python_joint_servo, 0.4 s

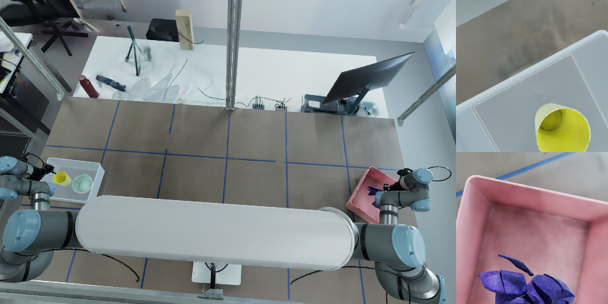R joints 99 -105 92 -78 130 15, 333 -939 162, 1 0 -100, -40 -92 0, 12. L joints -102 -75 -79 -114 -140 -49, 346 984 146, 10 -7 -99, 84 -53 12, 87. Camera -146 -22 1637, 43 0 -90, 4 -100 2
right.servo_j([1.730, -1.836, 1.597, -1.359, 2.271, 0.255])
right.gripper.move(0.012)
left.servo_j([-1.779, -1.306, -1.371, -1.993, -2.446, -0.854])
left.gripper.move(0.087)

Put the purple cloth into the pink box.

right.servo_j([1.665, -1.844, 1.523, -1.224, 2.272, 0.340])
right.gripper.move(0.000)
